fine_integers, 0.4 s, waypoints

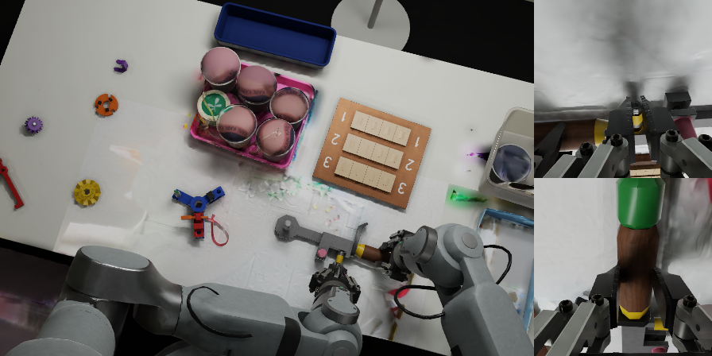R 333 -137 19, 2 26 -97, -100 5 -1, 28. L 293 -61 16, 50 -2 -87, 5 100 1, 8. Camera 142 42 1317, 22 6 -97, 26 -97 0
33272,-13694,1931,-20206,21322,2581,2774,29268,-6125,1595,722,26217,-110,801

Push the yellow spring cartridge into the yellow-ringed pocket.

33143,-13690,1859,-20175,21432,2610,0,30361,-6200,1640,602,26120,-129,0
